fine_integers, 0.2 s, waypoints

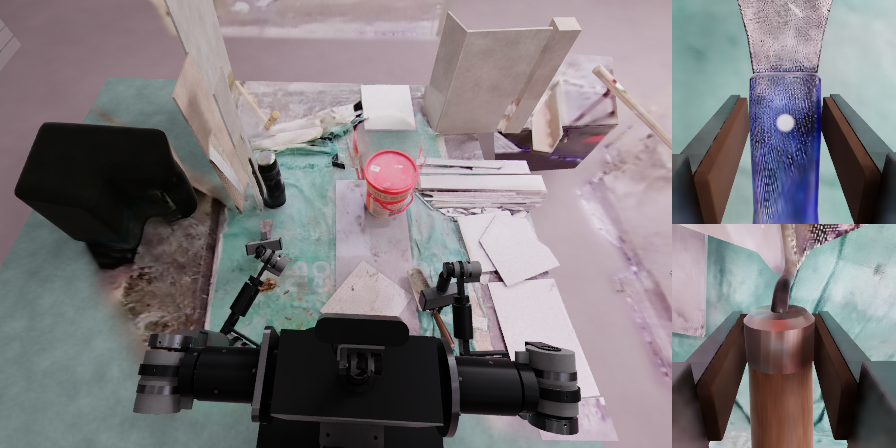R 324 -332 87, -21 -6 -98, 28 -96 0, 24. L 617 384 73, 56 13 -82, 22 -98 0, 30. Camera -108 30 1496, 51 3 -86, 4 -100 -1
32356,-33196,8698,30622,4371,-3359,2444,61684,38388,7311,-29142,-3270,-9175,3044

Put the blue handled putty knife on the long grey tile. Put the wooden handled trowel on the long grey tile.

38019,-31161,8996,29835,7359,-3143,0,63264,34632,7817,-29658,-1379,-9340,0
